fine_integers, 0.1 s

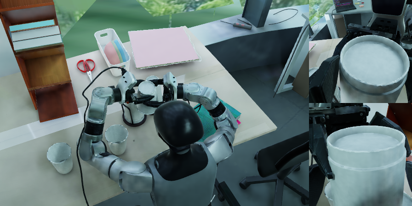R 294 -10 278, 37 93 -2, 93 -37 6, 83. L 291 -17 301, 1 -98 -19, -100 0 -8, 63. Camera -391 246 1117, 58 -25 -77, -38 -92 1
29418,-975,27802,-14825,-10743,-15167,8322,29110,-1682,30089,13135,-14089,11760,6296

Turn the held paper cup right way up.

29310,-703,27984,-14751,-10804,-15240,8370,29235,-1402,30071,13182,-13870,11738,5234
